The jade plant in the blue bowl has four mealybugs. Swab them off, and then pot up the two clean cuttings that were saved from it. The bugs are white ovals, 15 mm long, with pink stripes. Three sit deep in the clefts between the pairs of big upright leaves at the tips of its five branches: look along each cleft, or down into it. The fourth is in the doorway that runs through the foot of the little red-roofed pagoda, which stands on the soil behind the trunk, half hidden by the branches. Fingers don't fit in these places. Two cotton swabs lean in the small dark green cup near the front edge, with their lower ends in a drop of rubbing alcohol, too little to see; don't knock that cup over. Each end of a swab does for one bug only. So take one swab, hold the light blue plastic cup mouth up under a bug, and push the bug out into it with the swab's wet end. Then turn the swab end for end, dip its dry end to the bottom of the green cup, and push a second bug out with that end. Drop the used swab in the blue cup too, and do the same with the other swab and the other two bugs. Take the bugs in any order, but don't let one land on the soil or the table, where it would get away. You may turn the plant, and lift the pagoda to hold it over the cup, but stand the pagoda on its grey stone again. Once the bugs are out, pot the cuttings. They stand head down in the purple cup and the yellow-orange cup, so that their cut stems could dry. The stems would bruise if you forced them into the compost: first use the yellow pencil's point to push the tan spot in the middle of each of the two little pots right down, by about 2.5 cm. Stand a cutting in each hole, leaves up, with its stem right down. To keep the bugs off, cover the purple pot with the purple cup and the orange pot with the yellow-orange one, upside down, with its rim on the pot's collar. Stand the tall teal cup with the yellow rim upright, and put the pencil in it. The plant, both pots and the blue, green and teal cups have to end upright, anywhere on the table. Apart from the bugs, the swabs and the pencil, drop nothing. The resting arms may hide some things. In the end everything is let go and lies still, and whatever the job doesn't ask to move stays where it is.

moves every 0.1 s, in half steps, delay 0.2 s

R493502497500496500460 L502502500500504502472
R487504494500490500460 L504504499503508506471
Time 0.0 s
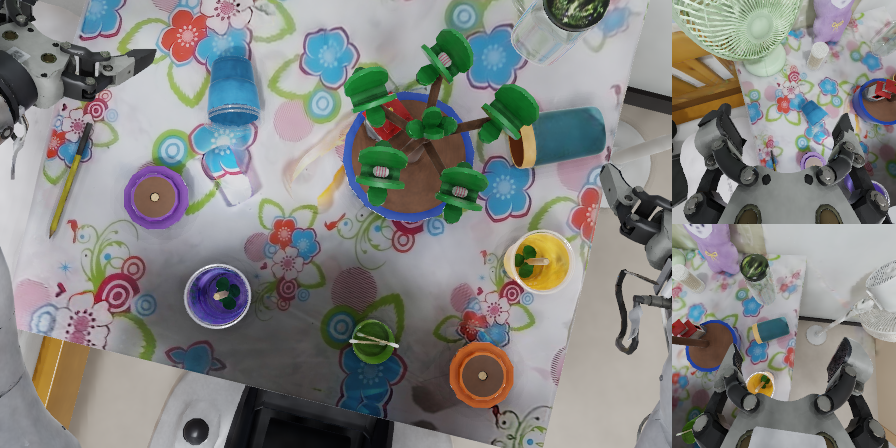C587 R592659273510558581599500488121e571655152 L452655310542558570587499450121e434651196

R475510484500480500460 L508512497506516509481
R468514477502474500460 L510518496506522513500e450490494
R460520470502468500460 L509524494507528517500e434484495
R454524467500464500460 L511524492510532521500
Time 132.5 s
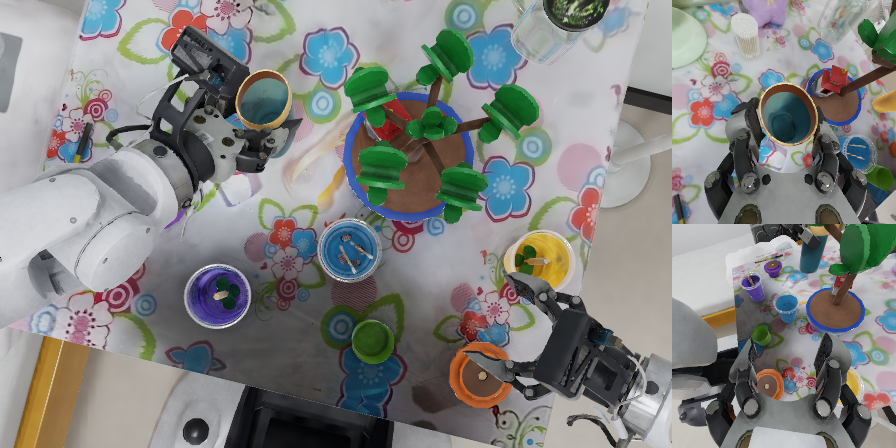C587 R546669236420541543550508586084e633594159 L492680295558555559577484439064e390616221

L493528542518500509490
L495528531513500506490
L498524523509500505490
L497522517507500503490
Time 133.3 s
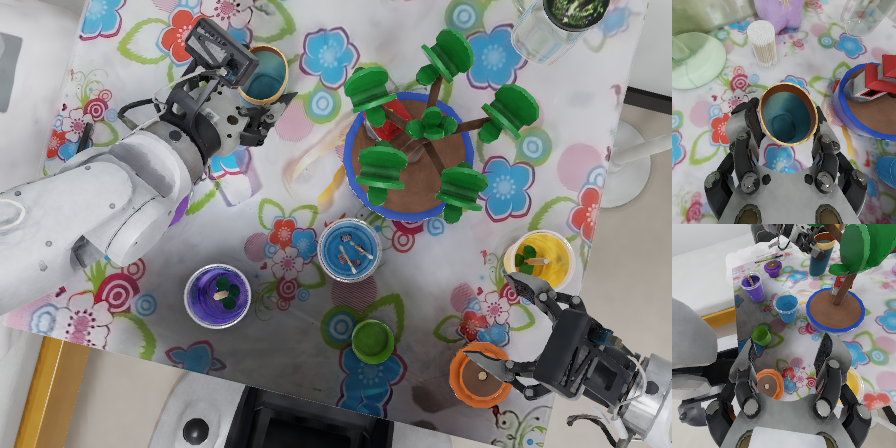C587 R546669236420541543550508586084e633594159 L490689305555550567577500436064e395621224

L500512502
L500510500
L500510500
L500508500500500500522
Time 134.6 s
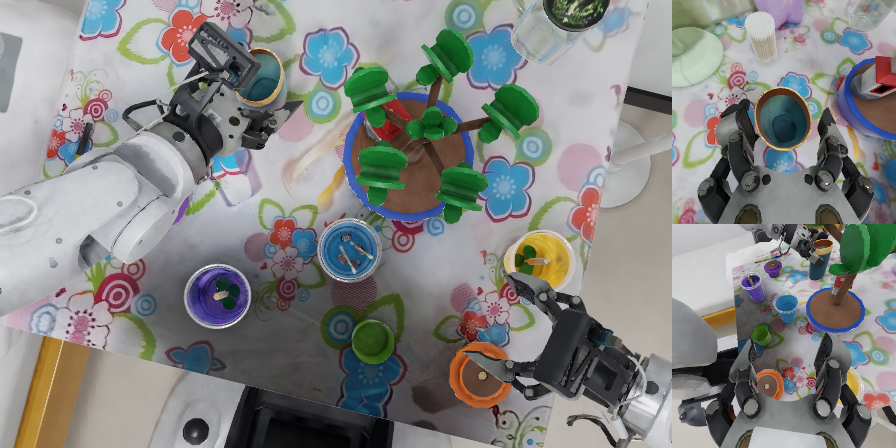C587 R546669236420541543550508586084e633594159 L490692305555550567577500436084e396622223

hold
L495494495
L490490490
L480482475
L472476466
L459462462495498505492
L453452463491496508492
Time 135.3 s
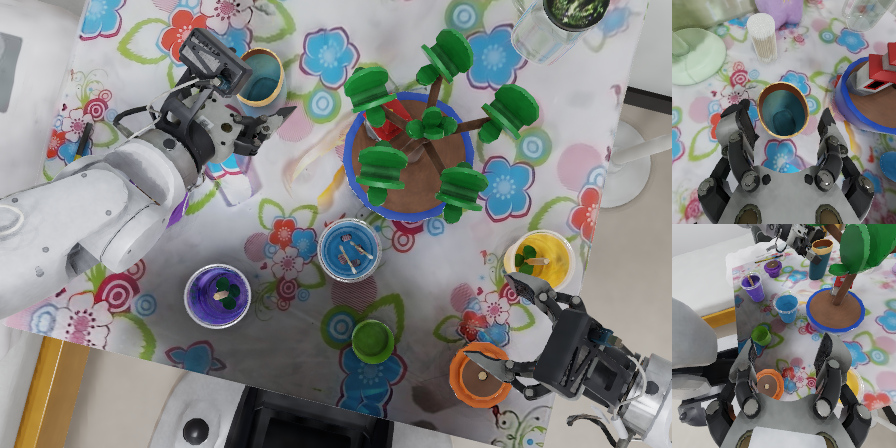C587 R546669236420541543550508586084e633594159 L487689301555550567577500436084e392618222

L447434473486494513484
L441428477478492516484
L439426490477490518484
L438436494477488520484
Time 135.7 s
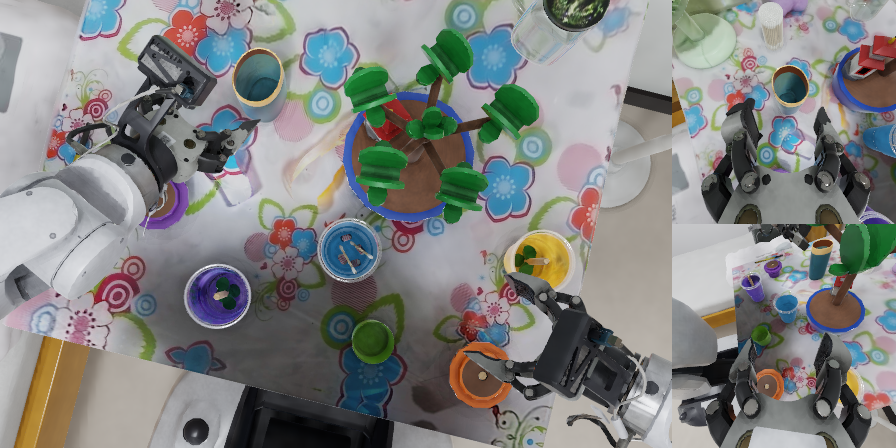C587 R546669236420541543550508586084e633594159 L476678295547562562580499440066e384606219

L438464494475488520484
L436484495473488519484
L434508495470488517484
L433522497472486517484
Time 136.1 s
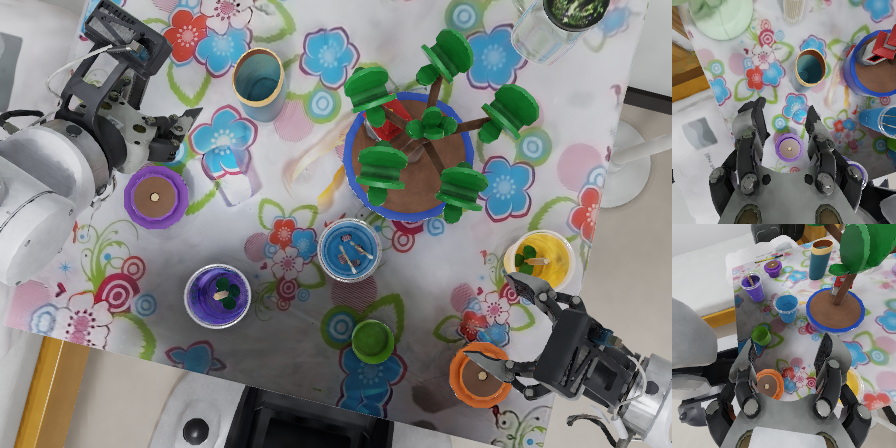C587 R546669236420541543550508586084e633594159 L465671293534577553584500446047e380595219

L457518499484492511484
L463522498483492509487
L450534492476490512493
L457528497481490509500
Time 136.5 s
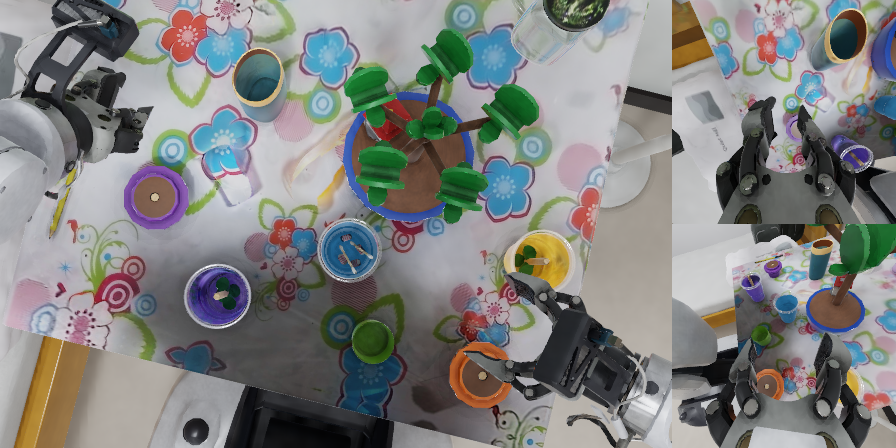C587 R546669236420541543550508586084e633594159 L453676292522589540588500453023e380594220

L461532497483492507500e506522501
L456546491477492510500e509530505
L454546492479490510500
L459546495481490507500
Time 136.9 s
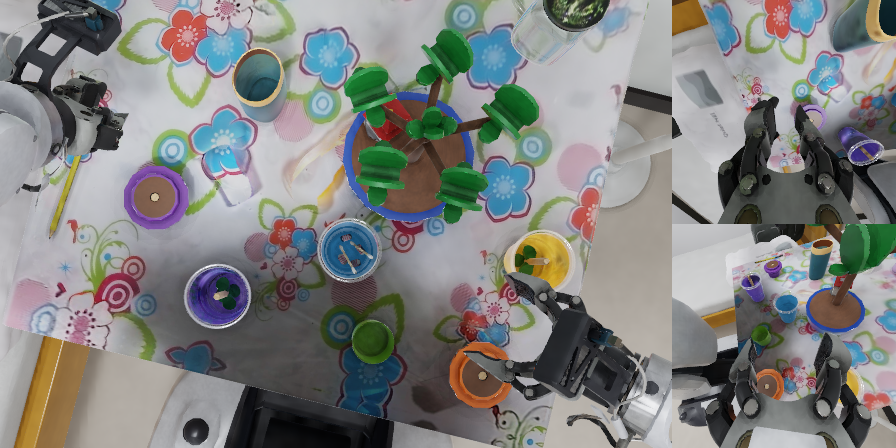C587 R546669236420541543550508586084e633594159 L443683291512595527591500458021e382597221

L456552493479490510500
L456554493479490510500
L475532496489496504500
L479526497490496504500
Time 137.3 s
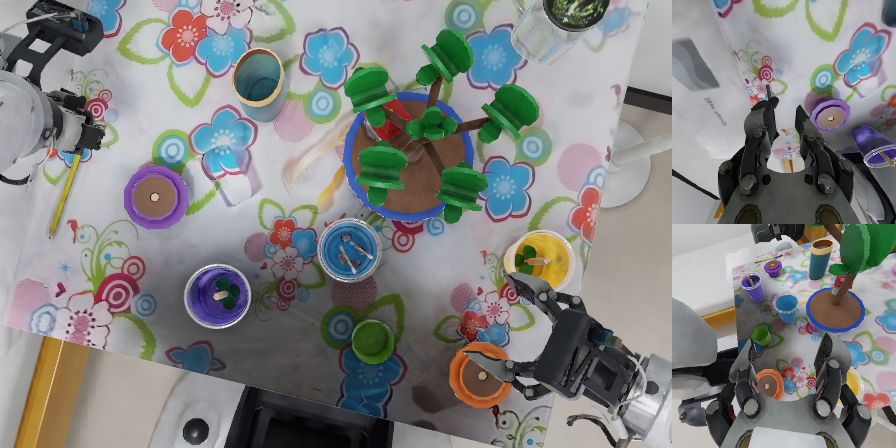C587 R546669236420541543550508586084e633594159 L436692290506599516593500464021e384602223

L479528495490496504500
L479530495490496504500
L481522497490496504500
L485518496492496503500
